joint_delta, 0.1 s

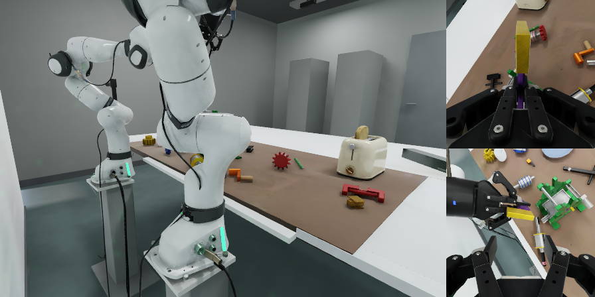R joints 35 -38 5 -114 24 101 -10, 239 -55 510, 6 54 -84, 80 -53 -28, 67. L joints -45 -51 -17 -148 9 144 2, 266 32 393, 64 -40 -66, -75 -52 -41, 9. Camera -346 -914 327, 62 75 -22, 77 -64 0

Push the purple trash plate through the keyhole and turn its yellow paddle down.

R495530478498567515557499 L501503499503499500499492
